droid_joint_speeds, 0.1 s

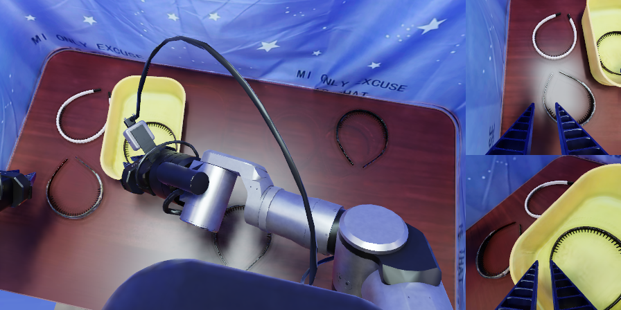R joints -67 -6 82 -64 -46 20 -52, 352 259 54, 26 75 -61, 80 -52 -31, 19. L joints 31 41 24 -130 47 63 84, 269 430 119, 56 4 -83, 6 -100 0, 32. Camera 141 -9 878, 31 7 -95, 21 -98 0

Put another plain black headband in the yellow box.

[0.00, -0.20, -0.19, -0.51, 0.29, 0.37, 0.23, 0.81, 0.00, 0.00, 0.00, 0.00, 0.00, 0.00, 0.00, 0.69]
